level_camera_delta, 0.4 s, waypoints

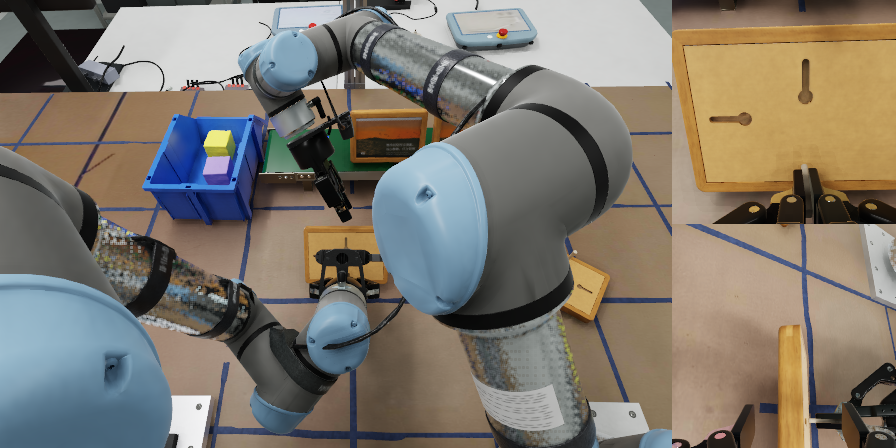R -4 606 439, 44 73 -52, -2 -57 -82, 61. L -8 694 334, 2 76 65, 100 -1 -3, 7. Camera 746, -3 83 56, 100 4 0

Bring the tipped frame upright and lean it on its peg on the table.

R469510499495500500500 L500504499503500500493
